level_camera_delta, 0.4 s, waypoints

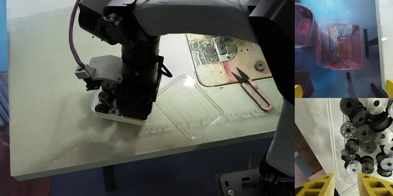R -18 657 289, -4 97 -22, 20 23 95, 27. L -469 411 302, -7 90 43, 99 0 16, 94. Camera 717, 0 91 42, 100 0 0

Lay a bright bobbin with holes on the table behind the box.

R504502505501497499499 L500500500
